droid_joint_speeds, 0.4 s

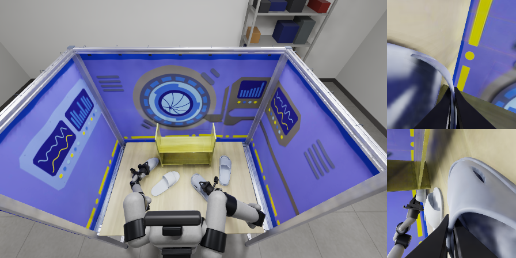R joints -7 57 -53 -95 114 3 -21, 382 -138 59, 66 63 -41, -23 -35 -91, 5. L joints -8 2 34 -51 81 35 -11, 572 305 53, 94 -11 -33, 34 17 92, 3. Camera -128 -58 1310, 65 -2 -76, -3 -100 1

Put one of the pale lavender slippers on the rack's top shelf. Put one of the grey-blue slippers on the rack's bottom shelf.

[-0.08, 0.32, -0.08, -0.45, 0.15, -0.10, 0.12, 1.00, 0.26, -0.29, 0.20, -0.82, 0.07, 0.18, 0.59, 1.00]
